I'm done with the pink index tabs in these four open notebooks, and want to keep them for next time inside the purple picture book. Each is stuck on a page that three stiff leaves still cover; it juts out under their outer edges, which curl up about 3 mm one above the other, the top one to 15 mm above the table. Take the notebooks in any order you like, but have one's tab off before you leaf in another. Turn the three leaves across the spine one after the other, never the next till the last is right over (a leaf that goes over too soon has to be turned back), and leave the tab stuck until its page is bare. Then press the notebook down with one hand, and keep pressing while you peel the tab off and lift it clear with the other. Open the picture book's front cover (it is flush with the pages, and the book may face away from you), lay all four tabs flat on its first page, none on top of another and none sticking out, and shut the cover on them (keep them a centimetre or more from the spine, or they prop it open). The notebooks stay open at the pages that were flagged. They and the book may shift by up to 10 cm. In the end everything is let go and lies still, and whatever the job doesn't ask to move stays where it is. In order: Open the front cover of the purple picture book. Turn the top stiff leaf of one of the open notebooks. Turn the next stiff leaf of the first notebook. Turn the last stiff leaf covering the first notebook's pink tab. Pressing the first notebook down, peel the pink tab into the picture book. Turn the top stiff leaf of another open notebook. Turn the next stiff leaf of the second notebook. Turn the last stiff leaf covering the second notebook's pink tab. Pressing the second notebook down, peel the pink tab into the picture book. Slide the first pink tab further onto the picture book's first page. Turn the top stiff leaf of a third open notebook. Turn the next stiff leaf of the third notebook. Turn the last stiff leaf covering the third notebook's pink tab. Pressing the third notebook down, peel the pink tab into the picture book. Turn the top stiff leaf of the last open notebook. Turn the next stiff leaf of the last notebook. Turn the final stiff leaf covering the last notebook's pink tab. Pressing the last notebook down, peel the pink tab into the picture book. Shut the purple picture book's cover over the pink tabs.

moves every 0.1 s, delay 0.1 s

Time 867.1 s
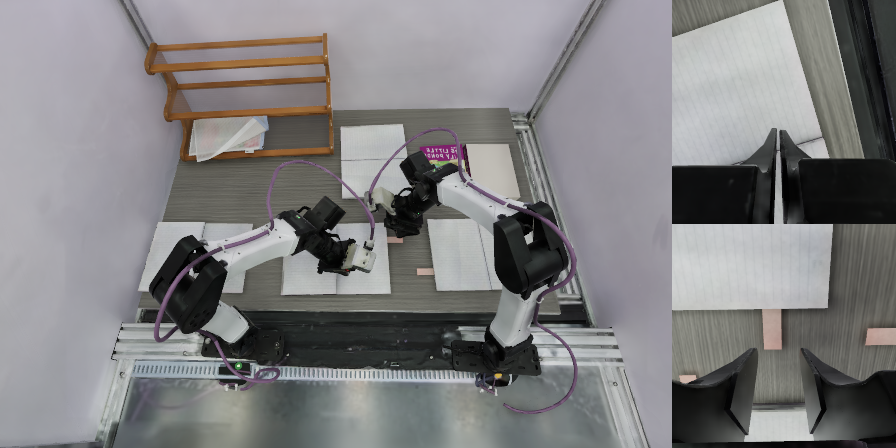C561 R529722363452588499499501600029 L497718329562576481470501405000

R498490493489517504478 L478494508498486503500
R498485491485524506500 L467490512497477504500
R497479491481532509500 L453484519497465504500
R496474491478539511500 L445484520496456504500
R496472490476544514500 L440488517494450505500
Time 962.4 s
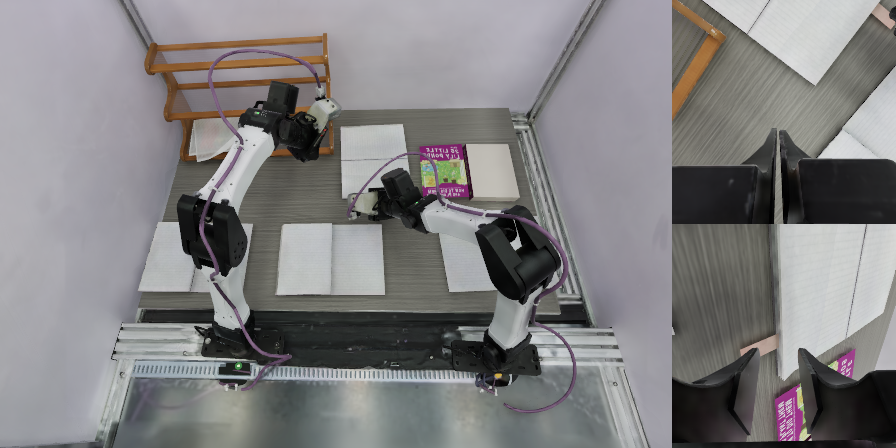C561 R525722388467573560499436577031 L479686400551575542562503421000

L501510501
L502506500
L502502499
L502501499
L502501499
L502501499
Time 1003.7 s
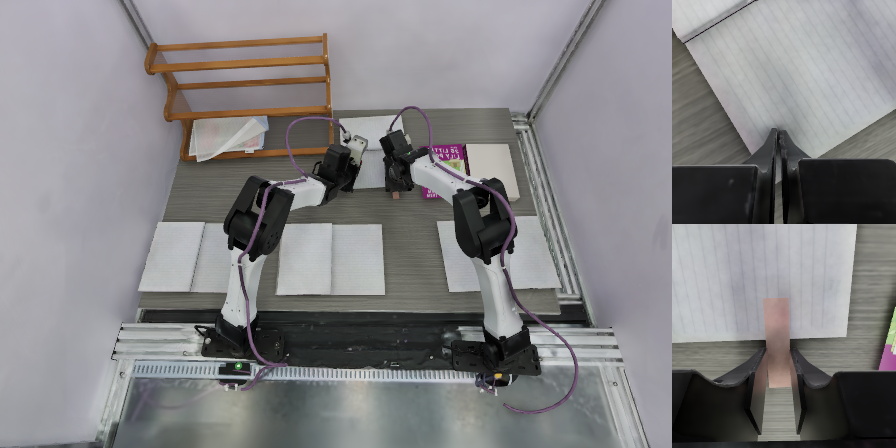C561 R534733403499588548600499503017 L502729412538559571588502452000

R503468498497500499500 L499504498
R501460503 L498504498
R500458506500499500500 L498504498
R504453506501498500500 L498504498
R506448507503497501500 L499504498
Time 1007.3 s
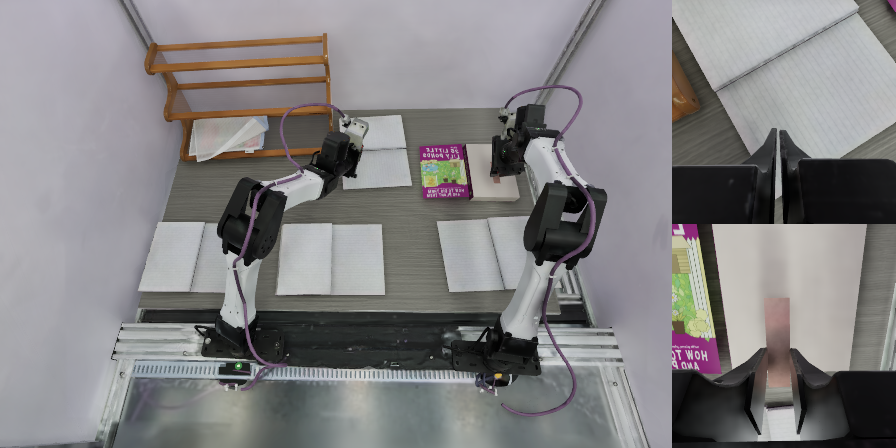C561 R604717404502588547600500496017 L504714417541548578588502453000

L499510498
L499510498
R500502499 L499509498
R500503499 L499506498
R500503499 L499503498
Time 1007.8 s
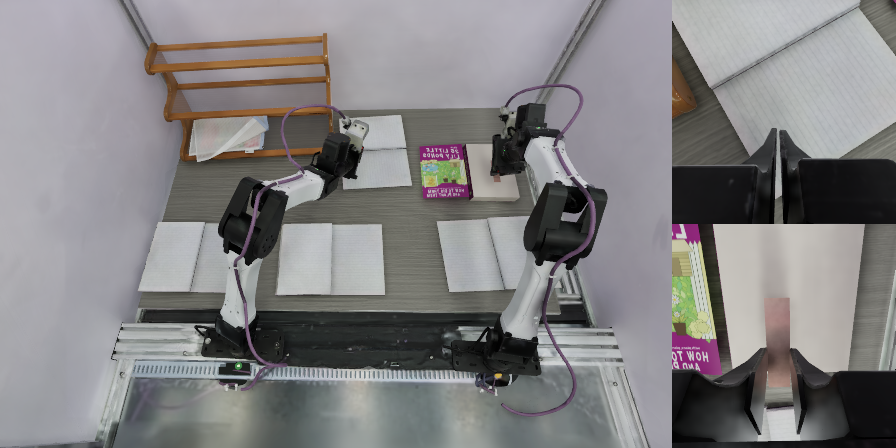C561 R604716405502588548600500496017 L504715417541549577588502453000

R500503499 L499502498
R500503499 L499502499
R500503499
R500503499
R500503499
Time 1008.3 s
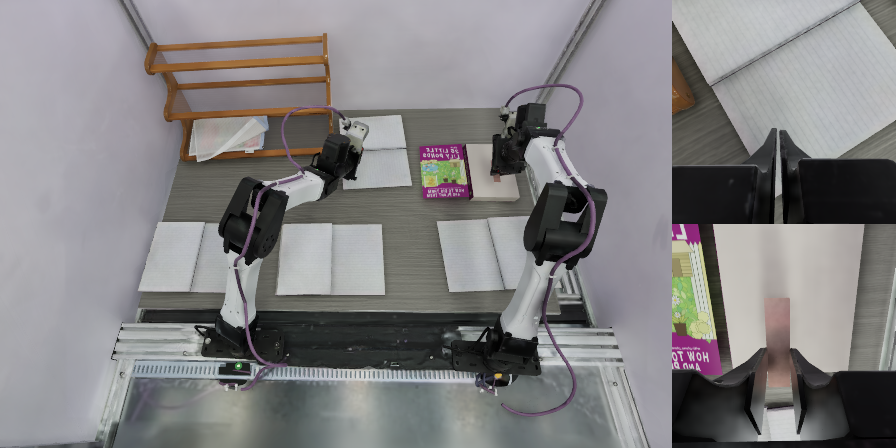C561 R604716405502588548600500495017 L504716416540550577588502453000

R501505500501500499500
R501508502504500499500
R501515498503500499500
R500521493
R500518491
R501511493503500499500
R501504497505500499500
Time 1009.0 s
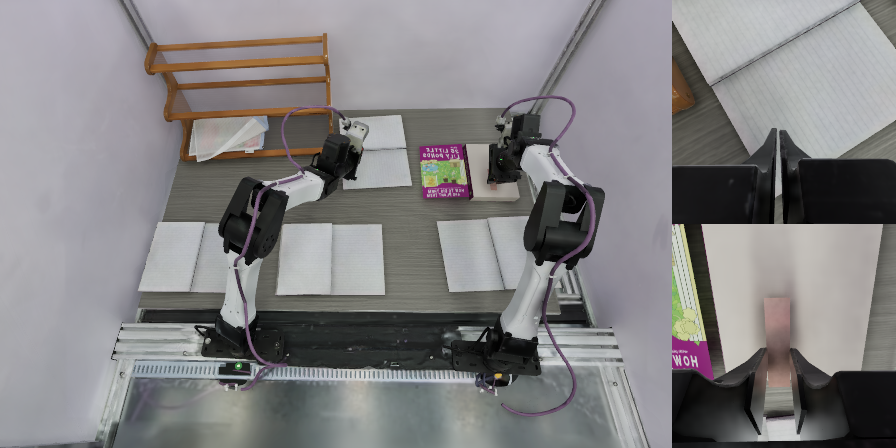C561 R603724402502589546600501495017 L504716416540550577588502453000

R502498499505500498500
R502498498504500499500
R501500496
R501503494501500499500
R500504492499500499500
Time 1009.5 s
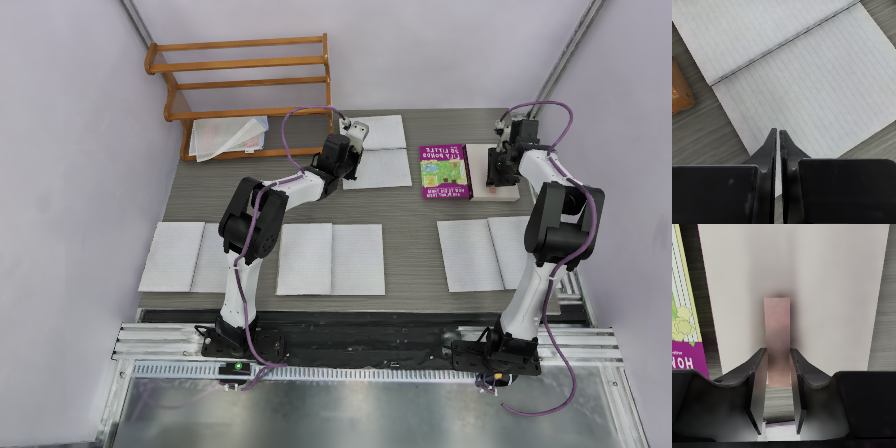C561 R603726401502588548600500495017 L504716416540550577588502453000

R501501494
R501501495
R501501495
R501501495
R501501495
R501501495
R501500496
R501498498
R502496500
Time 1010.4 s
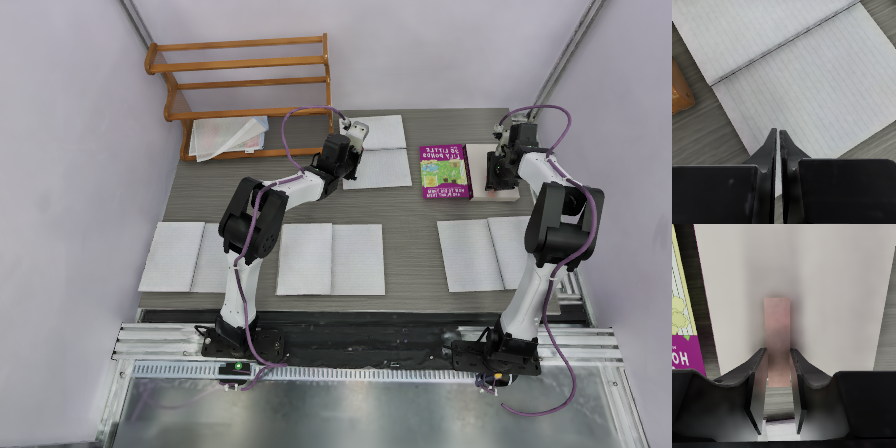C561 R603728399502589546600501495017 L504716416540550577588502453000

R501496501
R501498501
hold
R501502500
R500502500
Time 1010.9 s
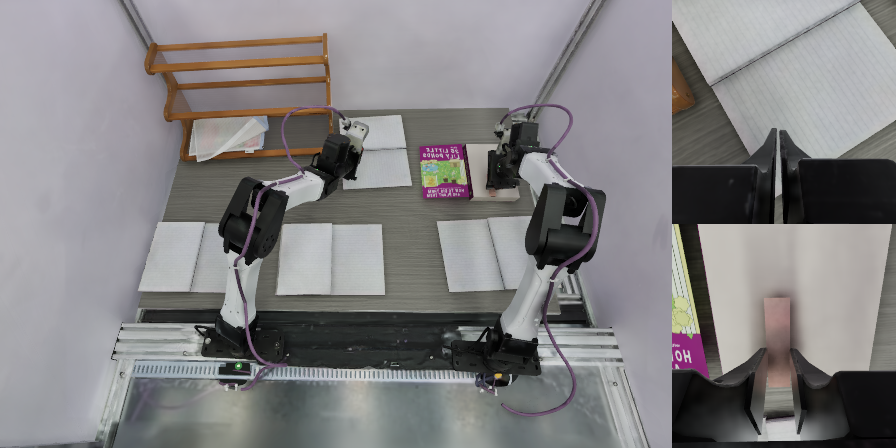C561 R603726399502588548600500495017 L504716416540550577588502453000

R500502500
R500502500
R500502500
R500502500
R500502500
R500502500
hold
R500502500
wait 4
R501501503
R501500506
R501500507
R501500510
R501502510
R501503510
R501504509
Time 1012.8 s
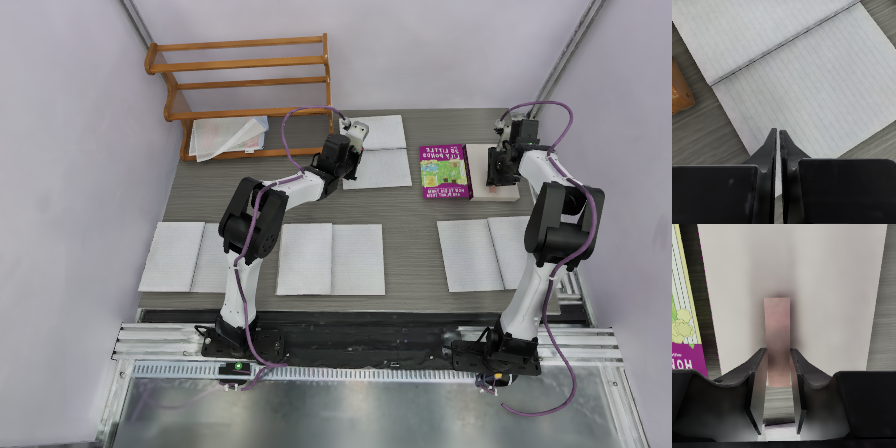C561 R603726402502587549600500495017 L504716416540550577588502453000

R500504505
R500503503
R499502501
hold
hold
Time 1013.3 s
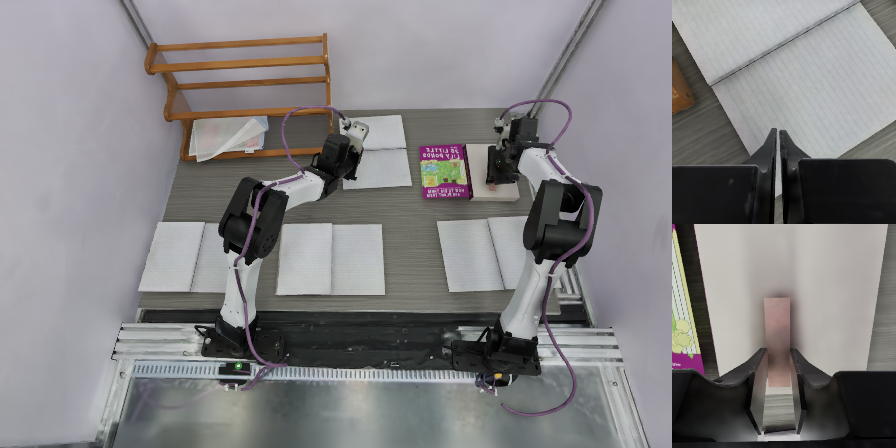C561 R604726404502587549600500495017 L504716416540550577588502453000

hold
hold
hold
hold
hold
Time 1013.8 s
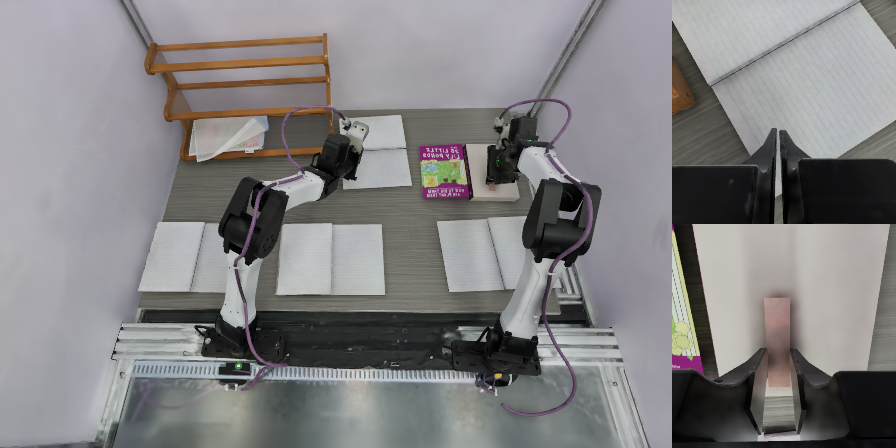C561 R603727404502588547600500495017 L504716416540550577588502453000

hold
hold
hold
R501499500501500501515
R501500500501500501515
R501500500501500500512
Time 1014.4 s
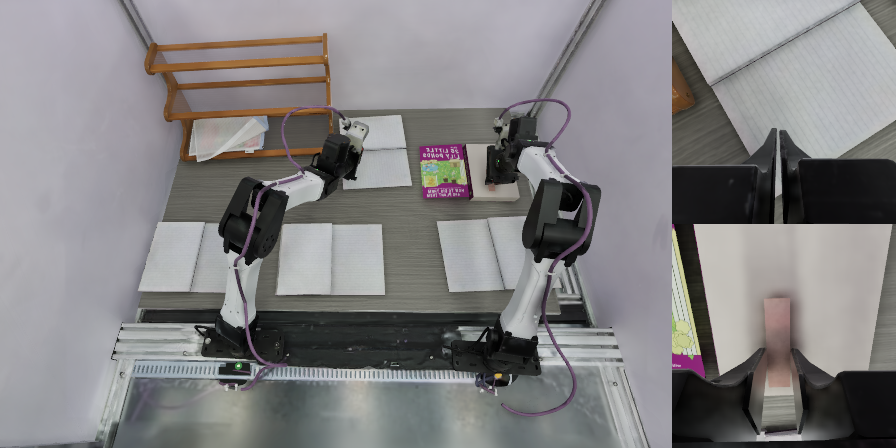C561 R603727404502588547600500495025 L504716416540550577588502453000

R501500500
hold
hold
hold
hold
hold
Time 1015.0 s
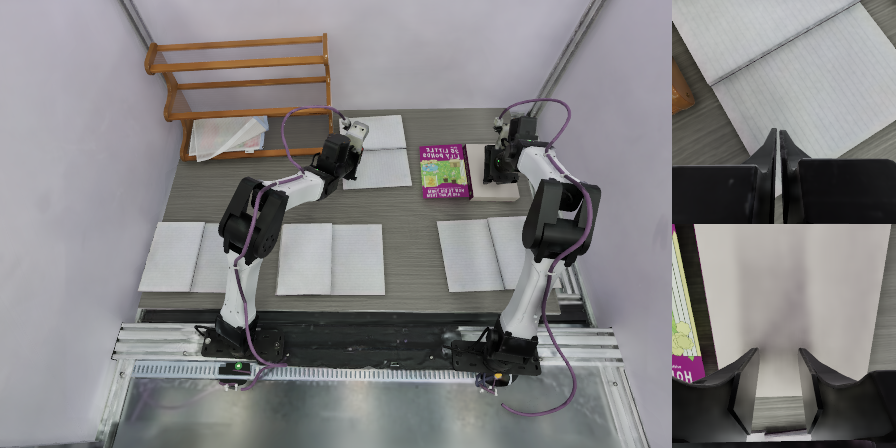C561 R603727404502588548600500495031 L504716416540550577588502453000

hold
hold
hold
R501498500
R501497501
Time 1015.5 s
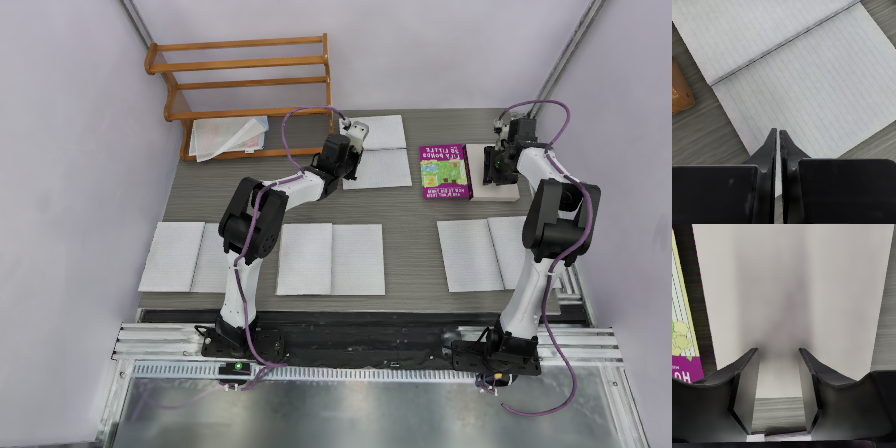C561 R603727404502588548600500495031 L504716416540550577588502453000

R501497501
R501497500
R501497500
R501497500
R501497501
R500497500
R500497501
R500498500
R500498500
R500498500
R500498500
R500498501
R500498500
R500498500
R500498500
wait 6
R500497497498501500500 L498498498500500500540
R500494493497501501500 L496497496501500500540
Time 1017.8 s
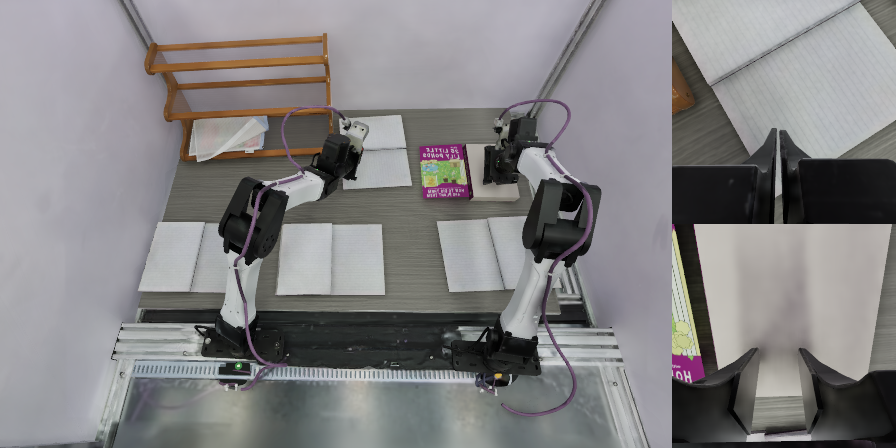C561 R603727404502588548600500495031 L504716416540550577588502453003

R500482495497502498500 L488496489501501499533
R499470499499504496500 L480496482
R484462511504505488500 L472496476
R469460520508505482500 L469487477503500499500
R445469525509503476500 L475481485505500498500
